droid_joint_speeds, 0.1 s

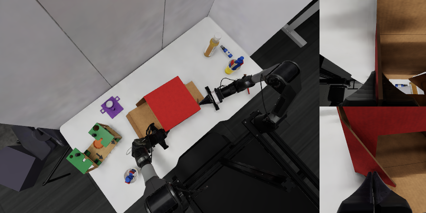R joints 2 119 -34 -78 -58 8, 284 -117 41, 23 86 -46, 97 -26 0, 0. L joints -5 107 -53 -55 57 -49, 283 142 79, -8 -69 -72, 99 -10 -2, 3. Camera 280 197 948, 15 -13 -98, -62 -78 1

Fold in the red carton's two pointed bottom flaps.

[0.12, 0.03, -0.09, 0.08, 0.04, 0.07, 1.00, 0.00, 0.00, 0.00, 0.00, 0.00, 0.00, 1.00]
